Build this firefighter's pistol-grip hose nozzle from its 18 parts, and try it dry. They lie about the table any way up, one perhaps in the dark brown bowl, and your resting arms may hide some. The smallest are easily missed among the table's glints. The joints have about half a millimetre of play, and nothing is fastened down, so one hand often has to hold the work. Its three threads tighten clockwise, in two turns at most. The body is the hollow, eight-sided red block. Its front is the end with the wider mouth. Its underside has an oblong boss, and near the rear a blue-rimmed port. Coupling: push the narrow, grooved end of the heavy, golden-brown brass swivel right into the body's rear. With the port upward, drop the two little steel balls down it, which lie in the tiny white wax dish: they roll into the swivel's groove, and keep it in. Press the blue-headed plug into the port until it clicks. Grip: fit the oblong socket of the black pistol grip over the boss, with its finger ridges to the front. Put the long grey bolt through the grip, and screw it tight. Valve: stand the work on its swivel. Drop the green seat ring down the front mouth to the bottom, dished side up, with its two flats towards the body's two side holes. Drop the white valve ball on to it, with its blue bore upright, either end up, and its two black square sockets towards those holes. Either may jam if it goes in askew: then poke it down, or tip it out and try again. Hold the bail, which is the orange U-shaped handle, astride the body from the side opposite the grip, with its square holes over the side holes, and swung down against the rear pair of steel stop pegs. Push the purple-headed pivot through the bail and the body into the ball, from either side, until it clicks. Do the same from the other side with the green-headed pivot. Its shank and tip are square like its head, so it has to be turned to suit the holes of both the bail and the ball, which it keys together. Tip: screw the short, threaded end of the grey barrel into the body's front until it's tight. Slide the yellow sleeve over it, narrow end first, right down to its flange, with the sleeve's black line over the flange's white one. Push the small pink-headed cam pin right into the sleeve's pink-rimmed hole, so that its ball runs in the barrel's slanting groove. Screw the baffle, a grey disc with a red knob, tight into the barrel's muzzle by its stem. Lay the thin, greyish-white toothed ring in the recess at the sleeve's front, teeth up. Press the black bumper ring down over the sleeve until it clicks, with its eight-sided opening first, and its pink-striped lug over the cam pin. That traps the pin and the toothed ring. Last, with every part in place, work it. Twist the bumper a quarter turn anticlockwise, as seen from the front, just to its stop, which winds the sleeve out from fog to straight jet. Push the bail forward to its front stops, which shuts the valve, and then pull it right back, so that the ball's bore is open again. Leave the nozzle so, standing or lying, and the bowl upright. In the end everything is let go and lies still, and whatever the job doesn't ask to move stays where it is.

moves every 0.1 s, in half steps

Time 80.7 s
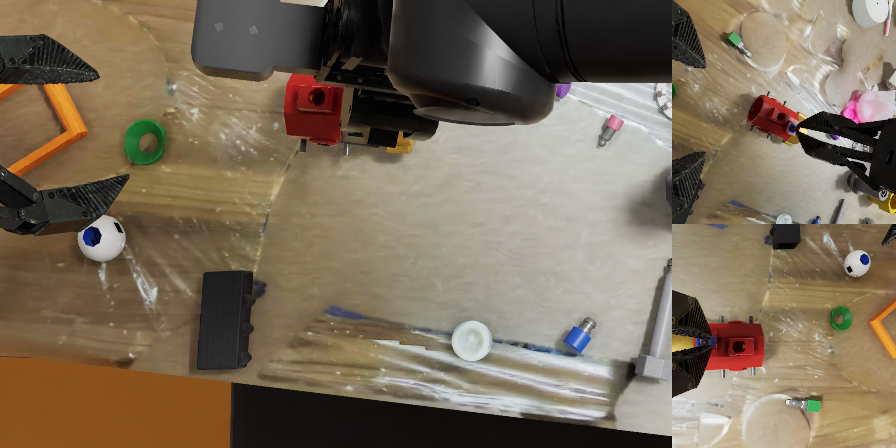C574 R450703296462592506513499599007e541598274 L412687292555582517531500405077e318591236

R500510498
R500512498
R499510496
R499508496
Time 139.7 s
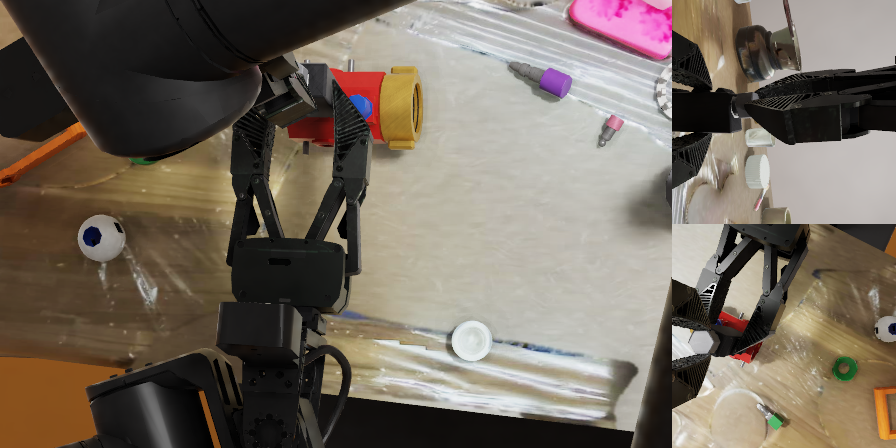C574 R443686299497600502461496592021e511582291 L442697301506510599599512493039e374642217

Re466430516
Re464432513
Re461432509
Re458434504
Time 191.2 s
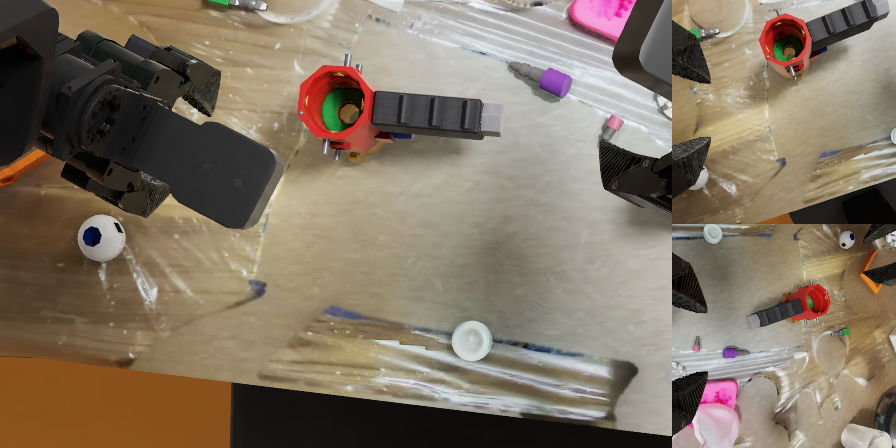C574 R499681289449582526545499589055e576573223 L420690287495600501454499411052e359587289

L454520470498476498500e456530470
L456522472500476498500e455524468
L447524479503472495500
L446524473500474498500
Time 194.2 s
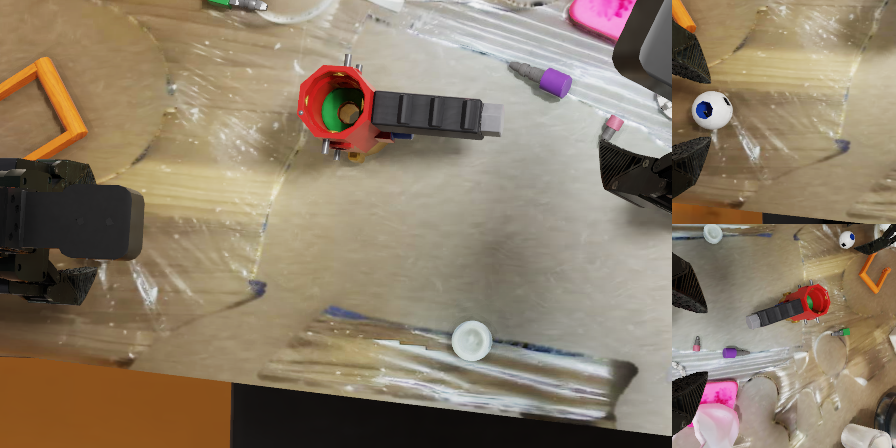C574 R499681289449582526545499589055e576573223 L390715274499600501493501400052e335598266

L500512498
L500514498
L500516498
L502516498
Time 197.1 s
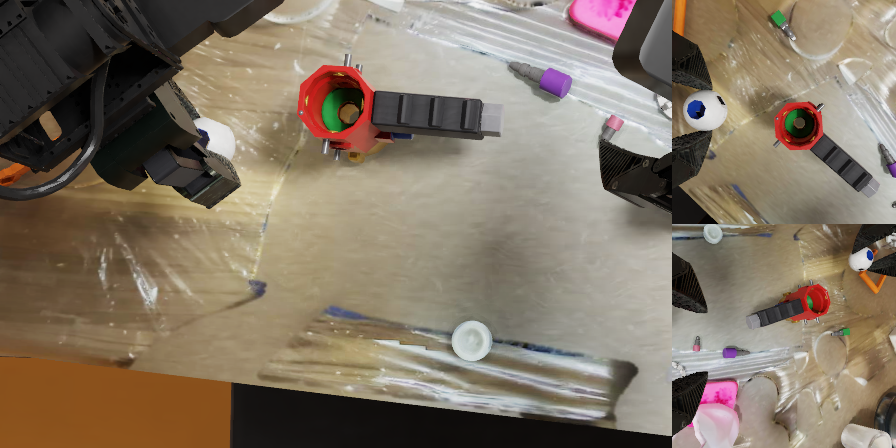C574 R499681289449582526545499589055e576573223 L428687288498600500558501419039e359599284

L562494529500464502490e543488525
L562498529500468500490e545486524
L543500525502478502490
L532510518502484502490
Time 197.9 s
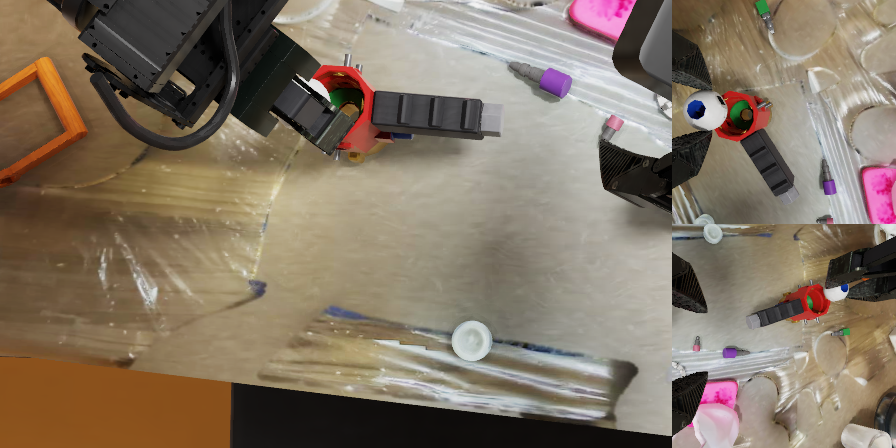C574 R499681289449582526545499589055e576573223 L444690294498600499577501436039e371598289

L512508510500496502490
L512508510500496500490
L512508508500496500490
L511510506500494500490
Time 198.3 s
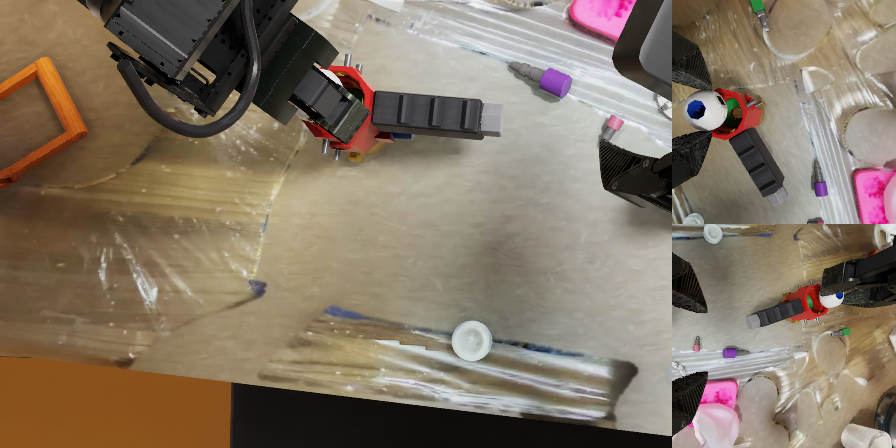C574 R499681289449582526545499589055e576573223 L446692296497600499579501438039e374598290

L513508504
L507506503
L502502502e503492506
Le501490504
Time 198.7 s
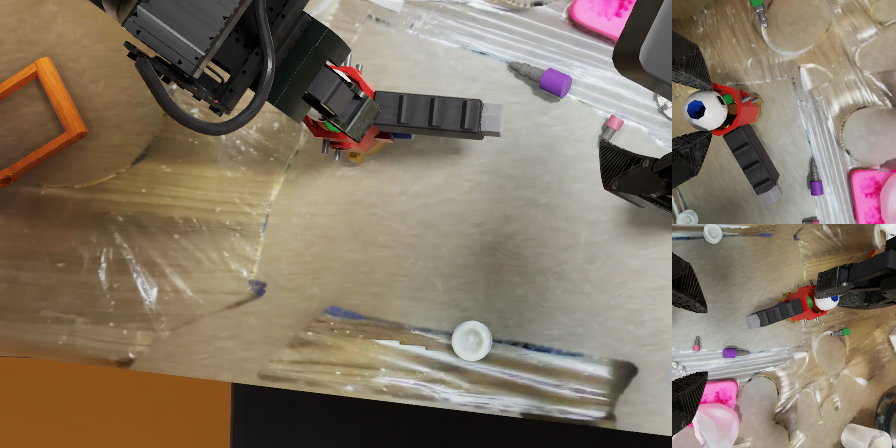C574 R499681289449582526545499589055e576573223 L447693296497600499580501439039e375598290

hold
hold
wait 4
L500506498502502502490
L499512496503504504490
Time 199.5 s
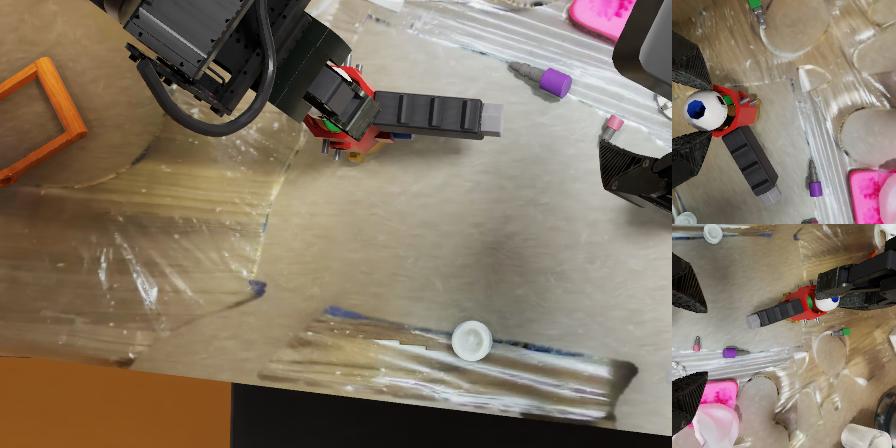C574 R499681289449582526545499589055e576573223 L447693296497600500579502439039e376598290

L499510496
L498510498
L496512501
L498514498
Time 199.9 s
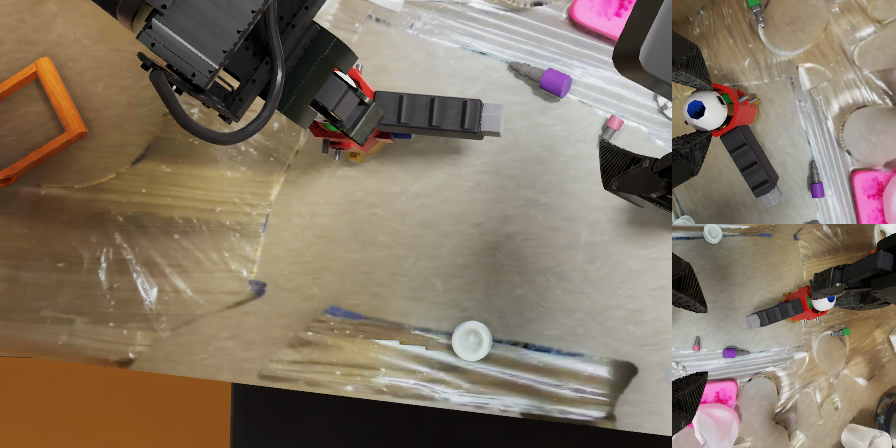C574 R499681289449582526545499589055e576573223 L448695296496600500578503438039e377598290

L498514498
L498512498
L496512499
L498508498
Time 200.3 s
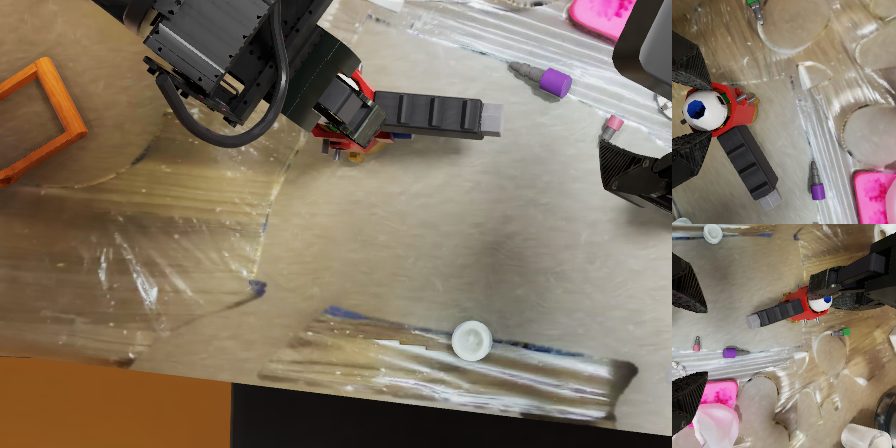C574 R499681289449582526545499589055e576573223 L448697296496600500578503438039e377599290

L498506498
L498504500
hold
hold
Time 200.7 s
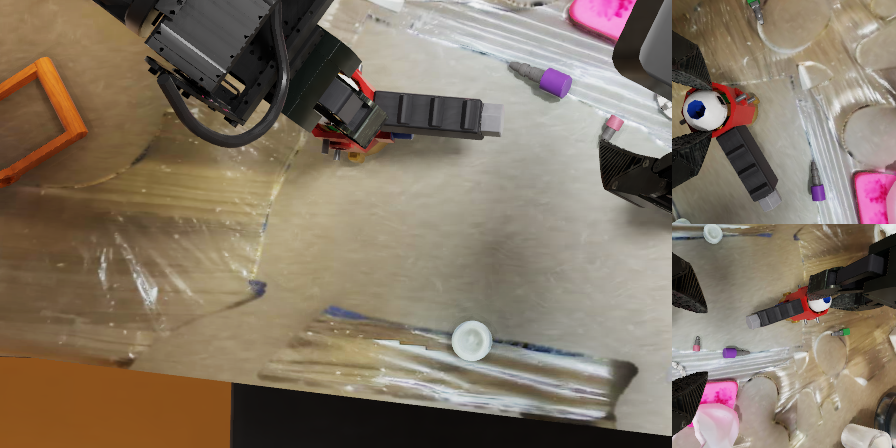C574 R499681289449582526545499589055e576573223 L447697296496600500578503438039e377599290

hold
L496502499
L495502497
L496500499
L496500501
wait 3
L498500500500500500514
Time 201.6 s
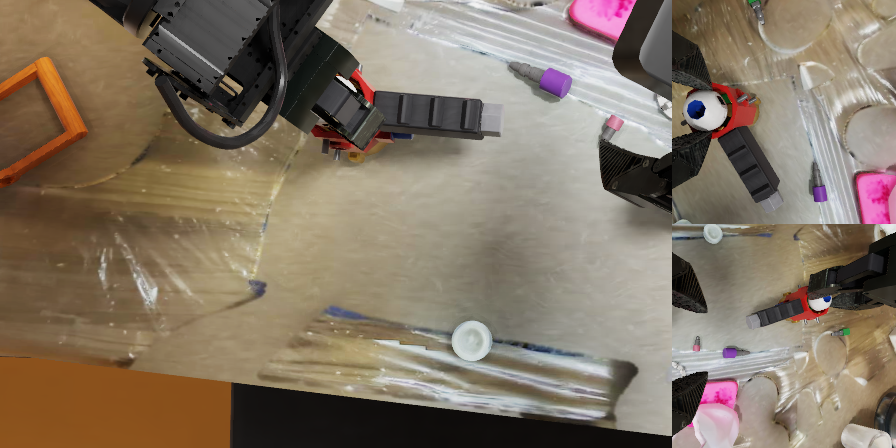C574 R499681289449582526545499589055e576573223 L447697295496600500578503438039e377599290

L498500500500500500510
L500500500500500500508
hold
hold
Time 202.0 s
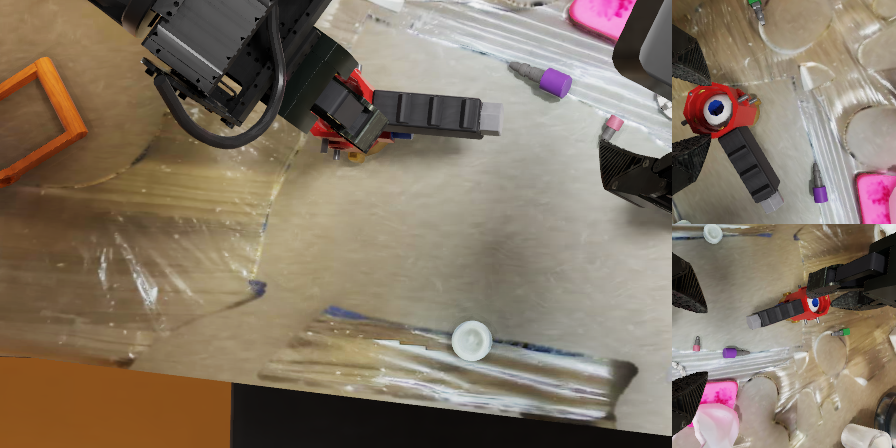C574 R499681289449582526545499589055e576573223 L447697295496600500578503438047e377599290

hold
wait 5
L502474500
L502446500
L491438518503508495500
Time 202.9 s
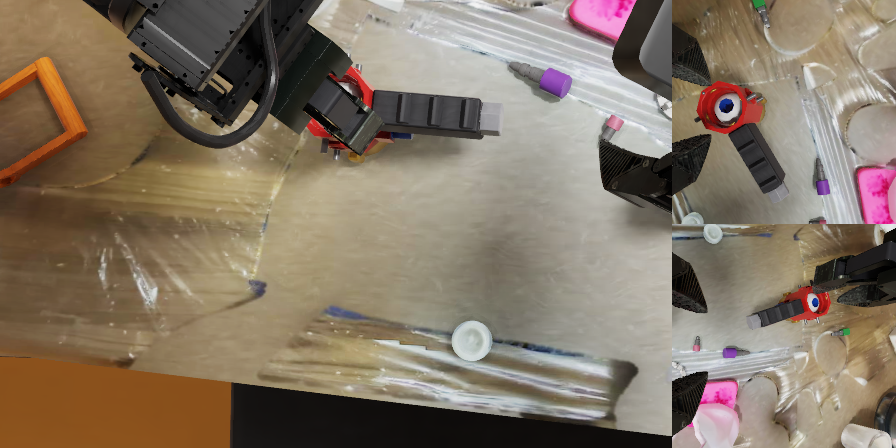C574 R499681289449582526545499589055e576573223 L447691295496600499577503437047e375597290

L476446533503514493500
L461472542502524491494
L458494546504532489494
L457508541504534489493
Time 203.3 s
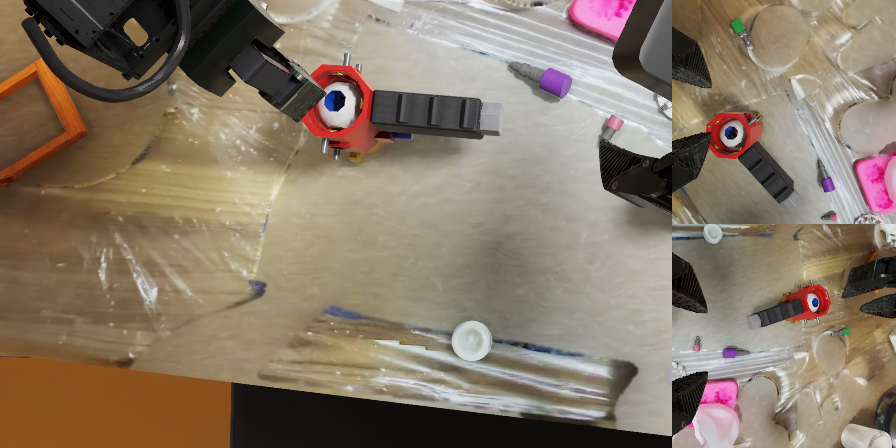C574 R499681289449582526545499589055e576573223 L440687302503600502563499423043e369592291

L462510538504534487500
L467512531502534487500
L468512524500534488500
L471514522500534488500
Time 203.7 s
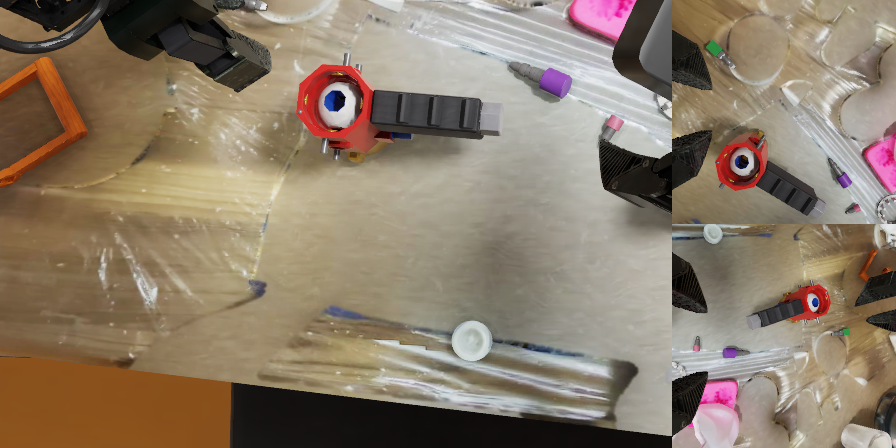C574 R499681289449582526545499589055e576573223 L433690309513599501541496409040e362591289

L471514522502534489500
L471516520502536489495
L469518520502536487495
L463520521502536489494
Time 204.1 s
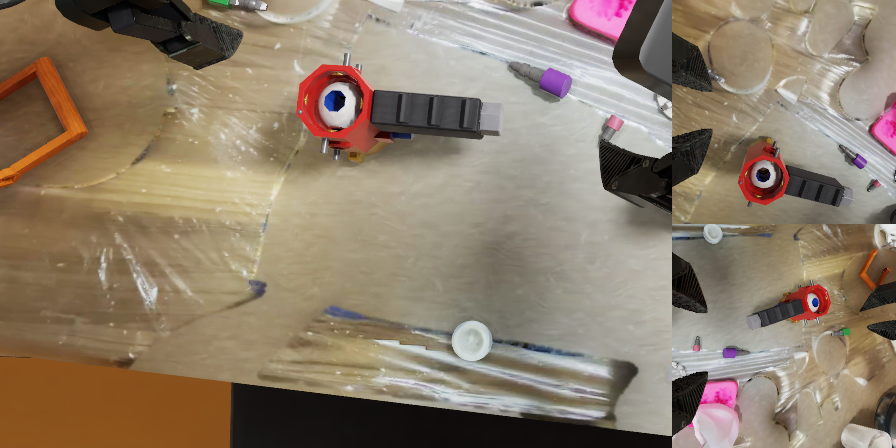C574 R499681289449582526545499589055e576573223 L428694314522598498516494401036e355587287

L461522521502534489500
L462526523502534489500
L458530528502534489500
L456536528502534491500
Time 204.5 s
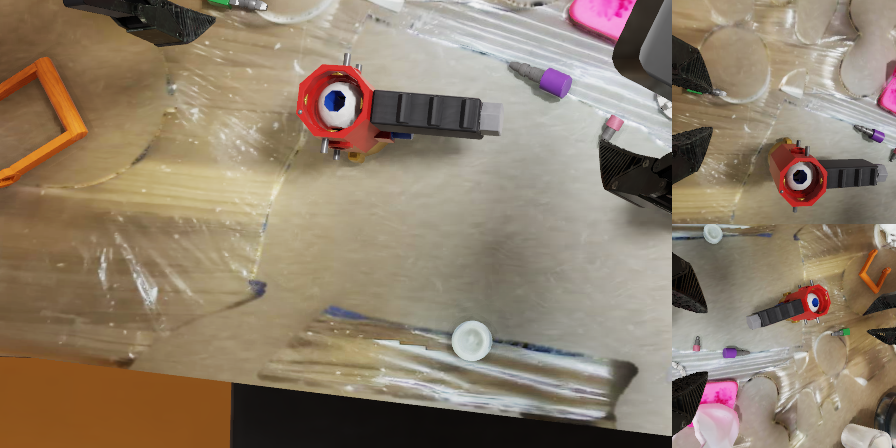C574 R499681289449582526545499589055e576573223 L423699319529595493489496401033e350584285

L455538531502532491500
L467528518499518496500
L472528513500510498500
L486528511499510496500
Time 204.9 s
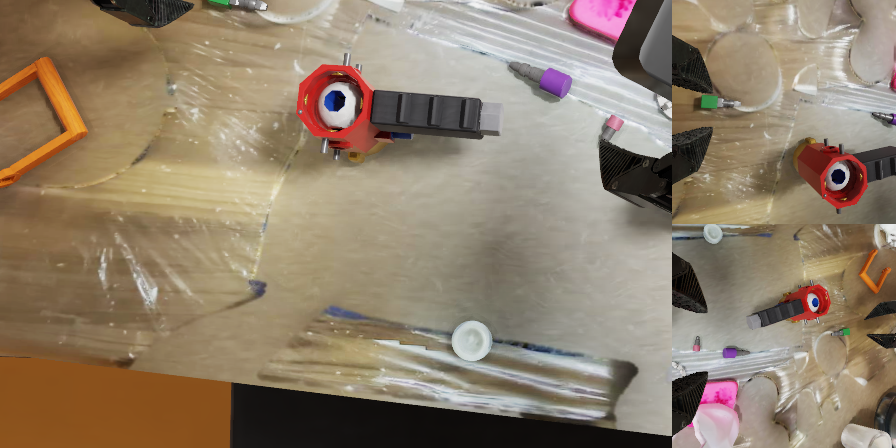C574 R499681289449582526545499589055e576573223 L417704323532594490475498403033e350586284

L483530509500508498500
L487526506500508498500
L491520506500508498500
L489516506
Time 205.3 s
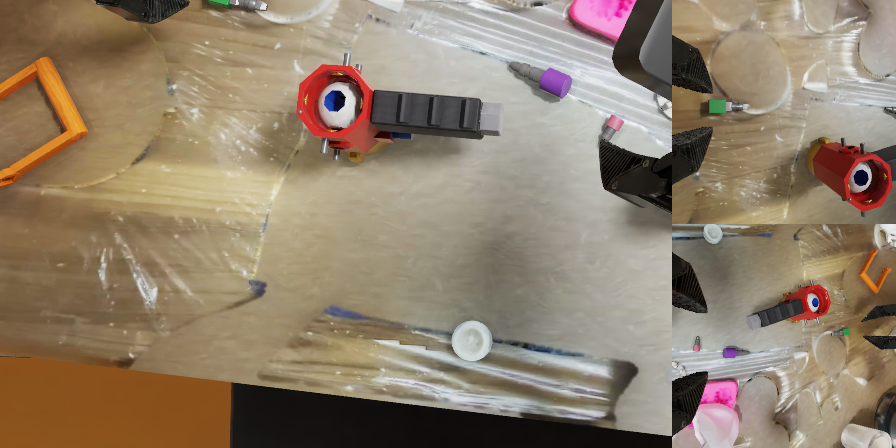C574 R499681289449582526545499589055e576573223 L415709325533594488470499405033e352589284

L492514503500504498500
L492514503500506498500
L492516501
L494512503500504500500
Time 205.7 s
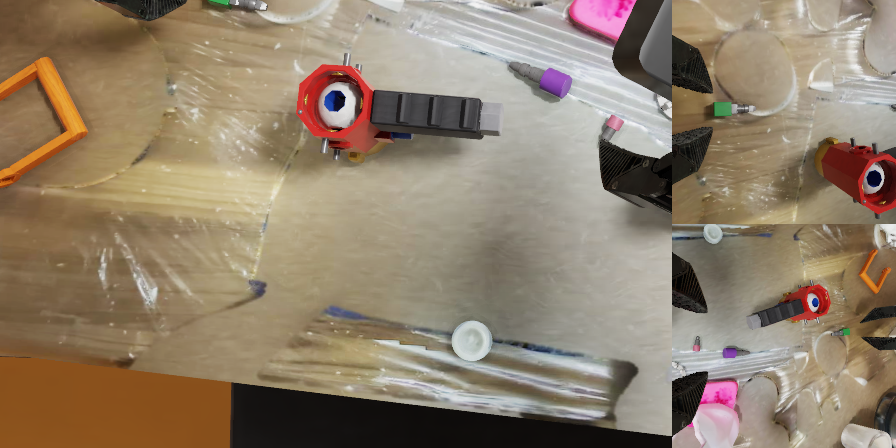C574 R499681289449582526545499589055e576573223 L414711326534593488467499405033e353591284

L496508499
L498504498
hold
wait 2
L506516497500498498500
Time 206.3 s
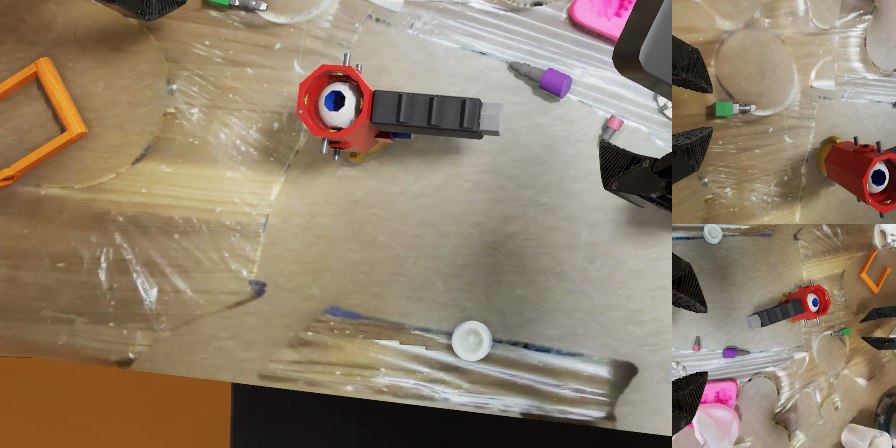C574 R499681289449582526545499589055e576573223 L414712326534593487466499406033e353592284

L509528496501494496500
L509526496499494496500
L508520497
L508516501500498498500
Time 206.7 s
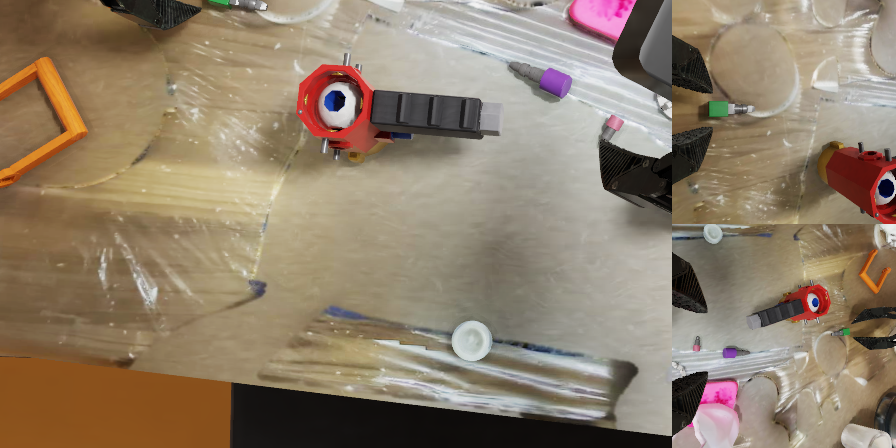C574 R499681289449582526545499589055e576573223 L415717326536593488469500405033e355595284

L508516499
L506510499
L506508501
L508510501
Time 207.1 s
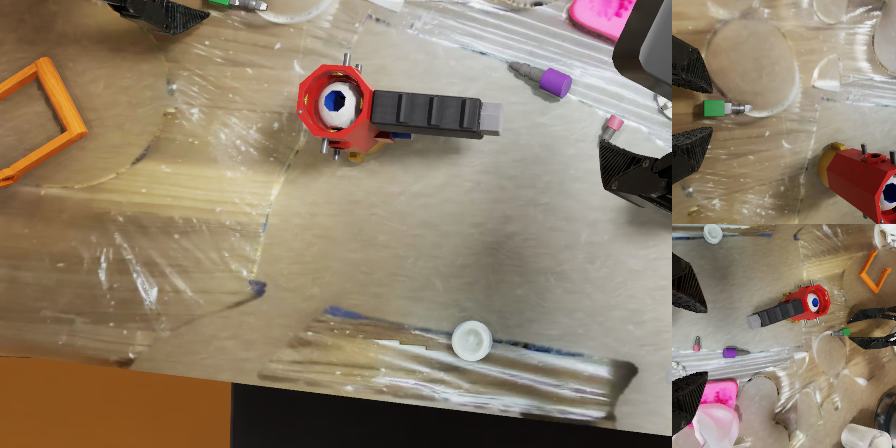C574 R499681289449582526545499589055e576573223 L416719325536593488469500405033e357597284

L508512501
L508512499
L504506501502498498467
L504502501502498498467
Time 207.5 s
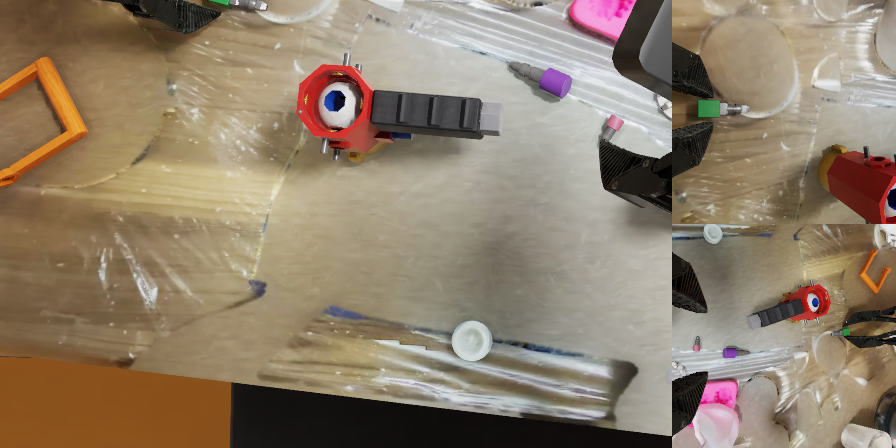C574 R499681289449582526545499589055e576573223 L417721325537592489470500405020e358599284

L502498500500500500476
L500498500500500500485
L500498500500500500485
L500500502500500500485
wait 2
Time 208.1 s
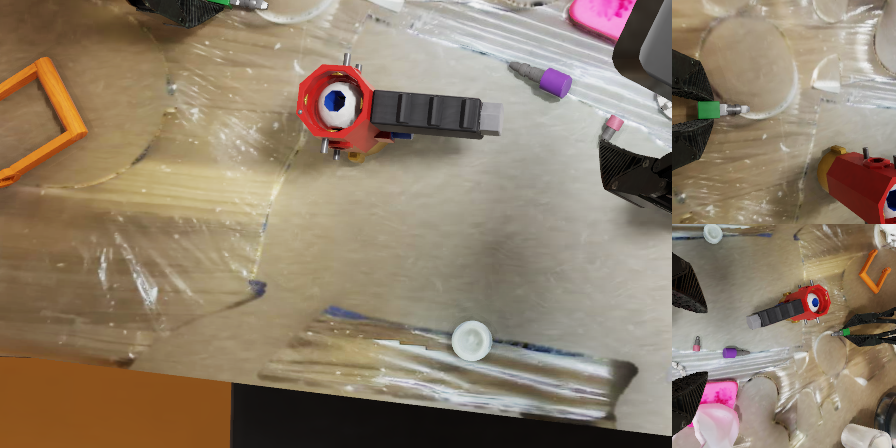C574 R499681289449582526545499589055e576573223 L417721325537592489470501405016e358598284

hold
hold
L494472499
L489444498
L455424498
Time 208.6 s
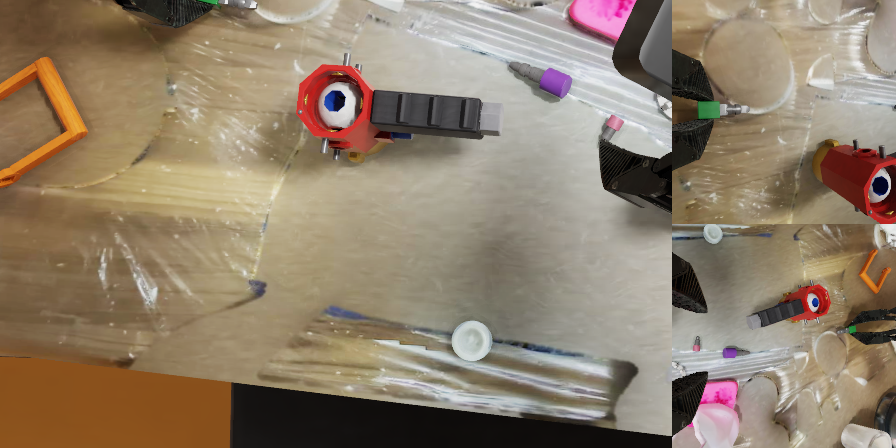C574 R499681289449582526545499589055e576573223 L416717324537592488470500405016e355595284

L427422491
L418428464502502502490
L436430441502506502490
L474450427500506500490
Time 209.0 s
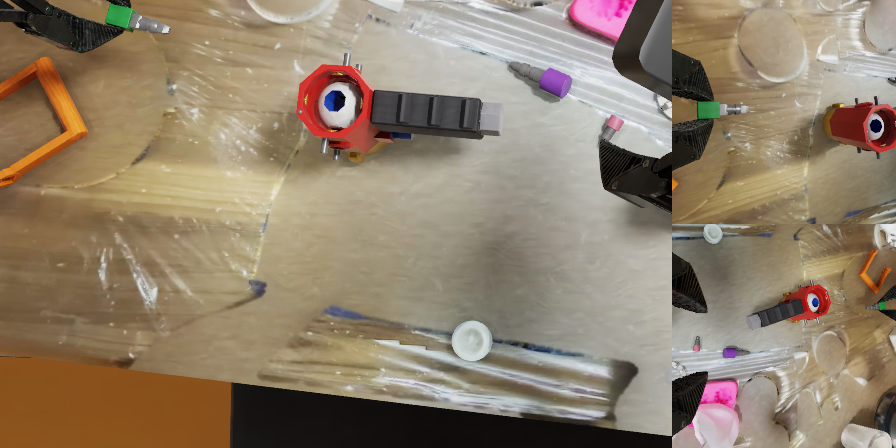C574 R499681289449582526545499589055e576573223 L402702315536593488467500406016e338582276

L497470429500506500490e456482461
L513480426500508500490e467492465
L510486453
L521494458500504500490
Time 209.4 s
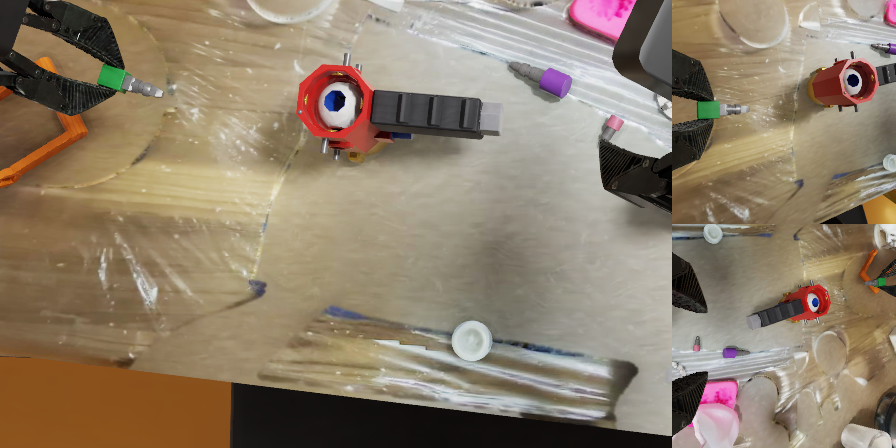C574 R499681289449582526545499589055e576573223 L403699303535593486463500407016e332580270

L525500451502504502490
L536502430500508500490
L524502453
L529508458
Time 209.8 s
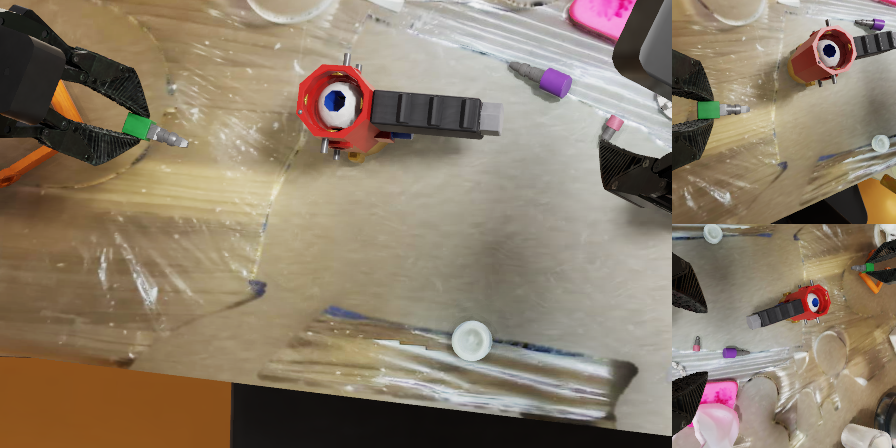C574 R499681289449582526545499589055e576573223 L409699293534593486460500408016e332581270

L540514454500504500490
L551516438498508500490
L535512459
L538516462
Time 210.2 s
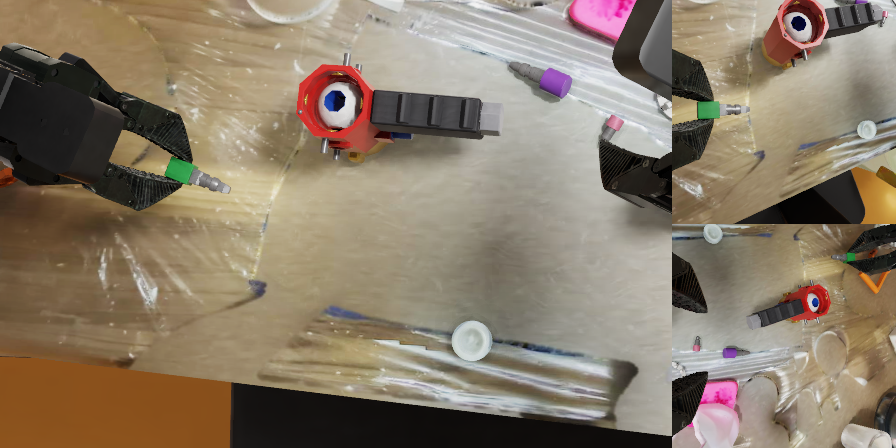C574 R499681289449582526545499589055e576573223 L416702285533593484458500409016e336584274

L546522465500502500490
L560524452
L541516468
L542520472500504500490
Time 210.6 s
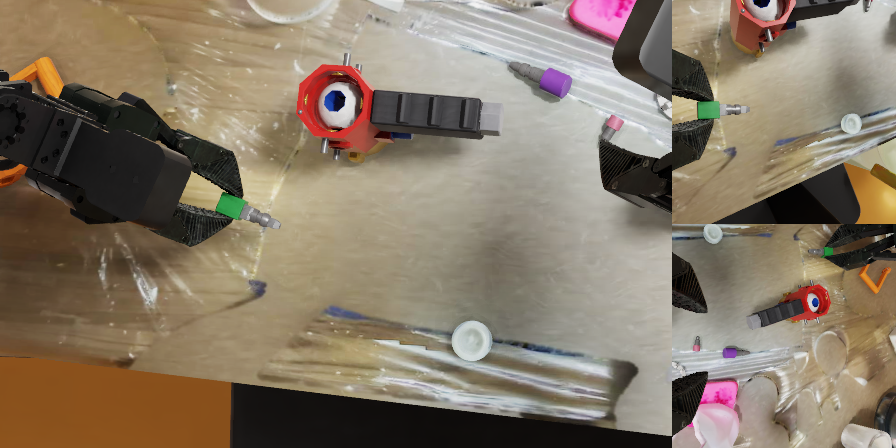C574 R499681289449582526545499589055e576573223 L425707278532593484456499410016e342589278

L551528476
L560532473
L541524480
L534522488
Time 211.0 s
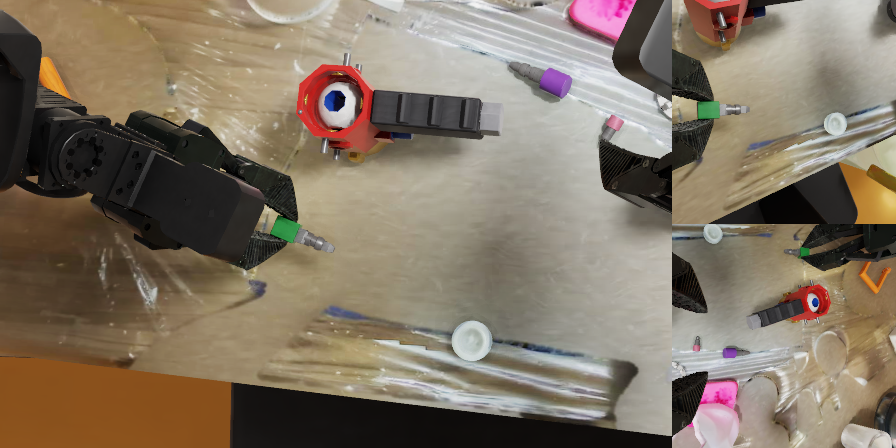C574 R499681289449582526545499589055e576573223 L434712274532593483455499411016e350595281

L531522494
L532518496
L524516498
L520512498
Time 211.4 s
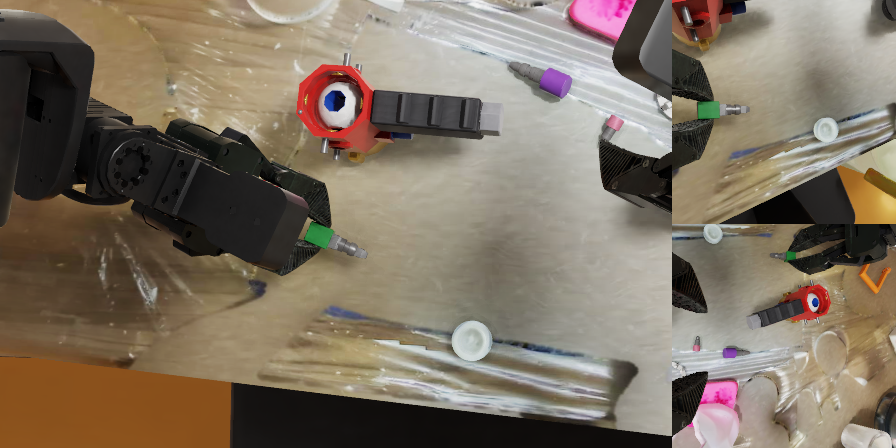C574 R499681289449582526545499589055e576573223 L440715273532593483455499411016e355599282

L516510497
L514508499
L512508500500502500490
L513508502
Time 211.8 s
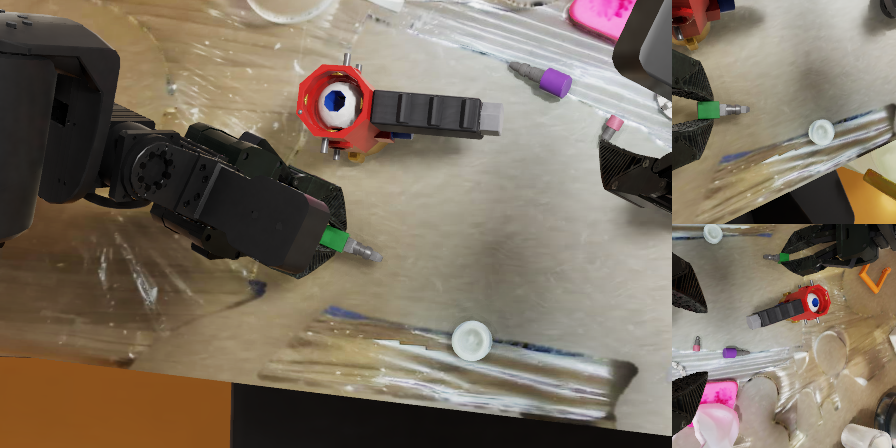C574 R499681289449582526545499589055e576573223 L442717272532593483455499411016e358601282

L514508499
L510506498
L504502499
hold
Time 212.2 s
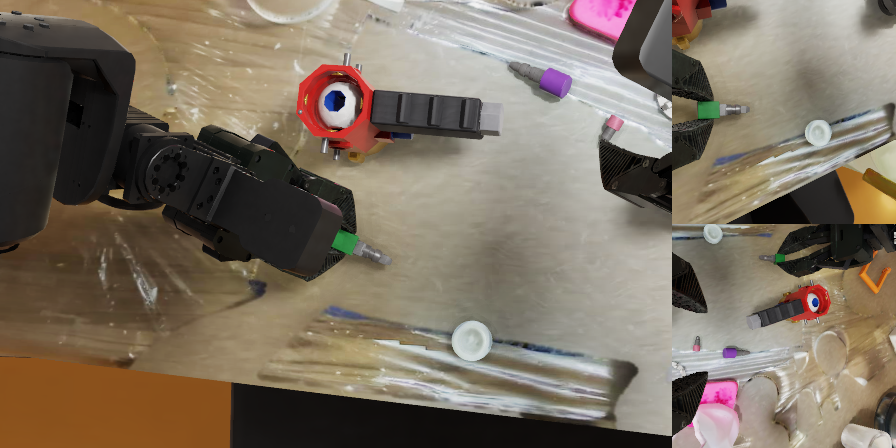C574 R499681289449582526545499589055e576573223 L444718272532593483454499411016e360602283

L503498504
L503498504
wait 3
L501506504
L499512504500502502490
L500510502
L500508498
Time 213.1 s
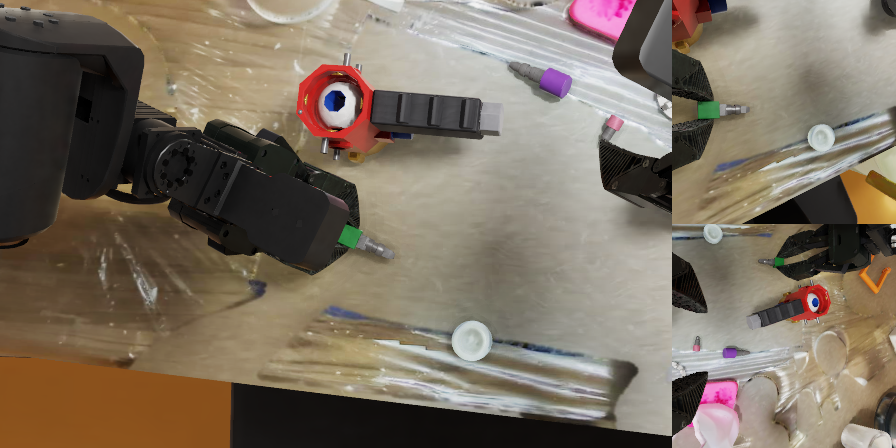C574 R499681289449582526545499589055e576573223 L444720273531594483454499411016e361603283

L499508496
L497510496
L499508496
L497506496
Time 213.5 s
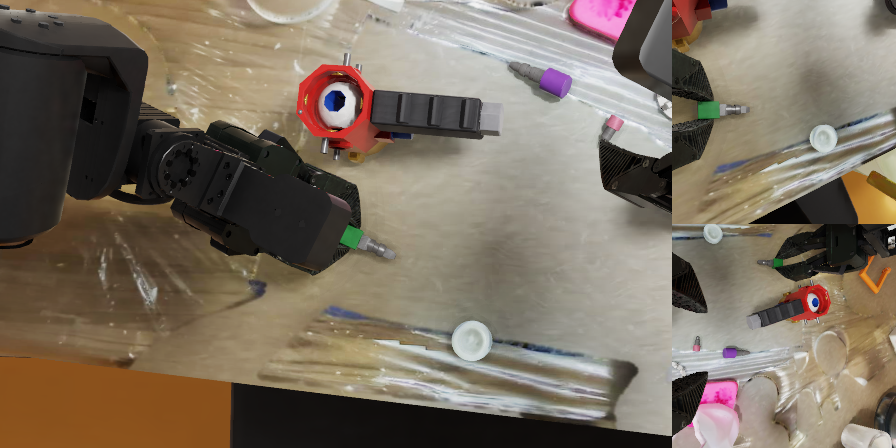C574 R499681289449582526545499589055e576573223 L444721273531594483454499411016e361603283

L499502496
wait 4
L500502498500502500516
L500502498500502500516
L498500498500500500514
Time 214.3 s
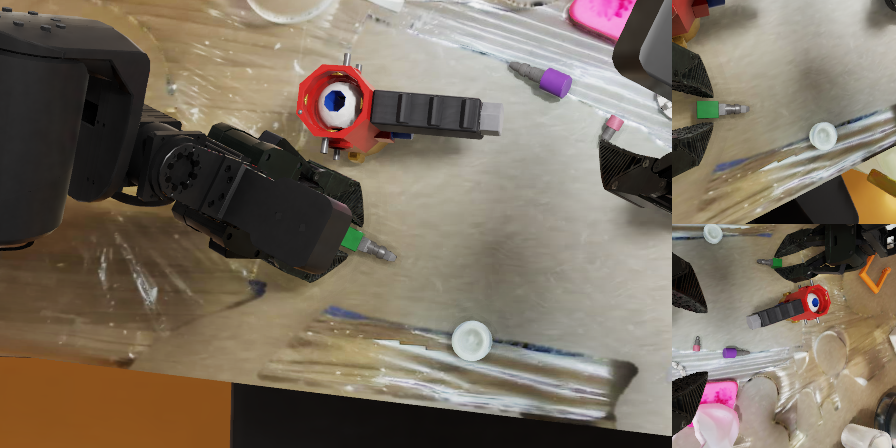C574 R499681289449582526545499589055e576573223 L444721273531594483453499412027e361604283

L498500500500500500506
hold
hold
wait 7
L493476505
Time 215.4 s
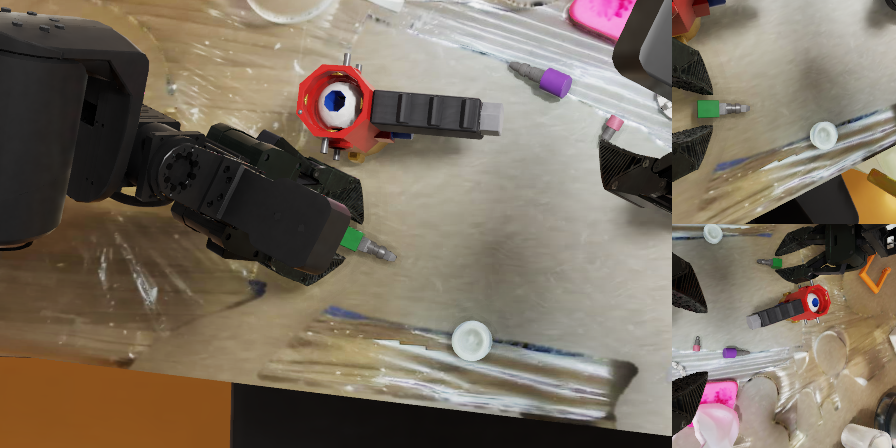C574 R499681289449582526545499589055e576573223 L444721272531593482453499412031e360602283

L483450509
L467438520502502498511
L454438527504504497511
L439456532506510499524
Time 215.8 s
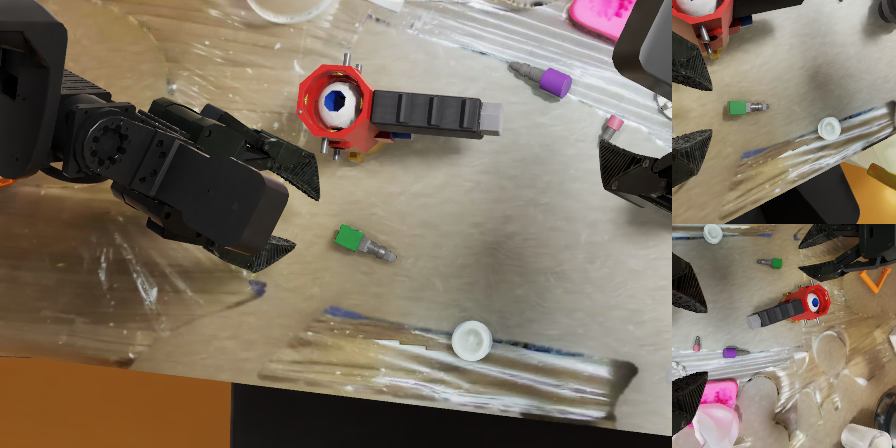C574 R499681289449582526545499589055e576573223 L436710276531593483451500413041e352594282

L436470530506516497519
L432482529506516497514
L430488529508524499514
L429490532510532498510
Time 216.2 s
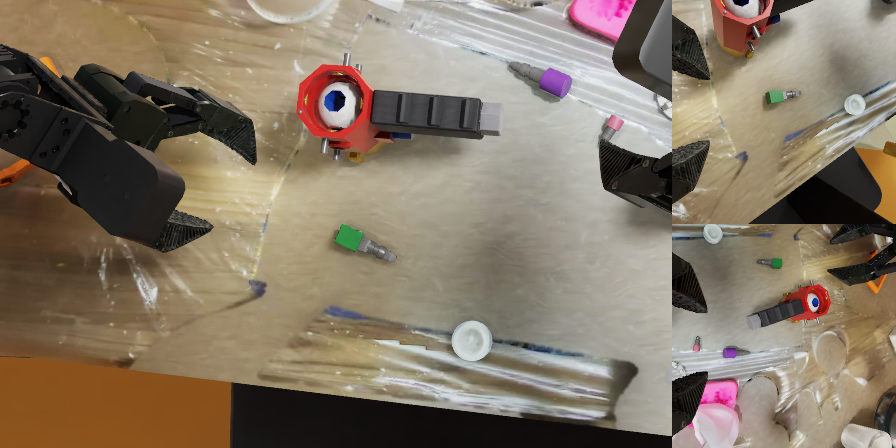C574 R499681289449582526545499589055e576573223 L423706281531593482437506423060e343586280

L453494523506520499508
L461498519506520501509
L464498515506530499507
L455500521508534501509
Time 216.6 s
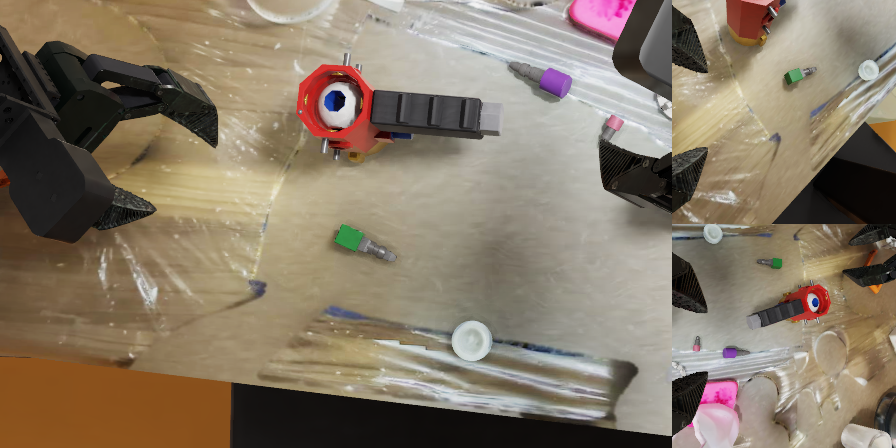C574 R499681289449582526545499589055e576573223 L415705285528594480423510437071e340581279

L457500522509534502506
L463500519509536502508
L467500518508538501506
L468500516508536501507
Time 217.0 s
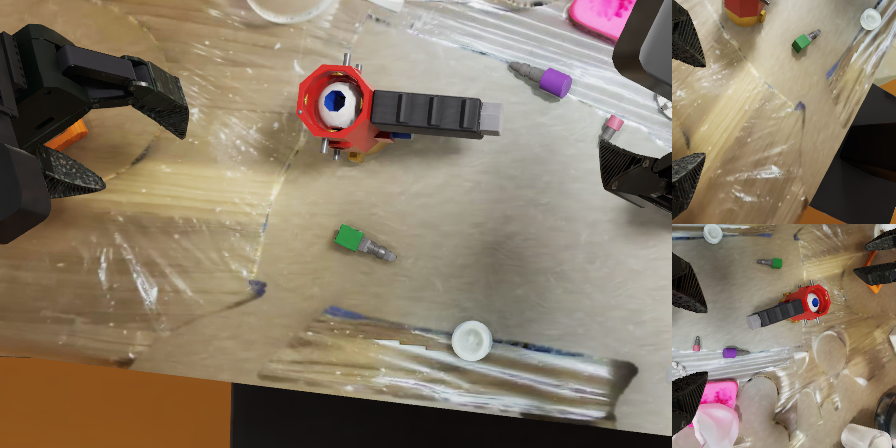C574 R499681289449582526545499589055e576573223 L407706288522595479409512460079e341578280

L470502516509534502505
L472502515509536502507
L474500515506538501505
L474500515506536501506
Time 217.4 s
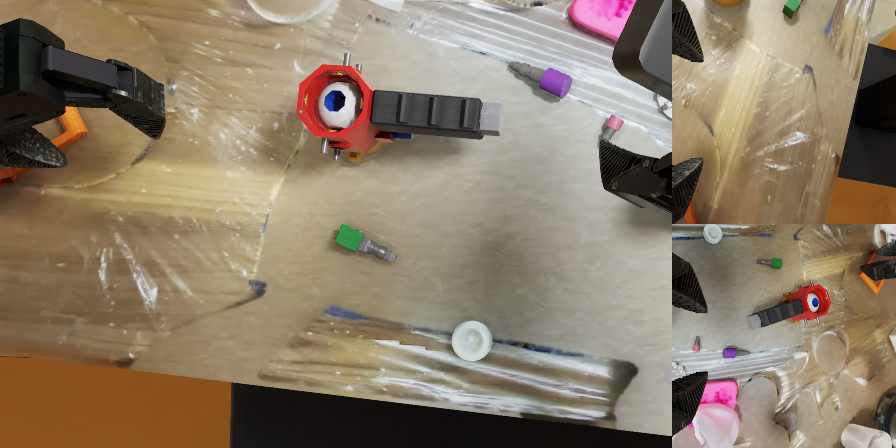C574 R499681289449582526545499589055e576573223 L401706290515597479402513486085e344576282

L477502517509536502500
L478502512509536502506
L480502512507536503505
L478502512507536503505
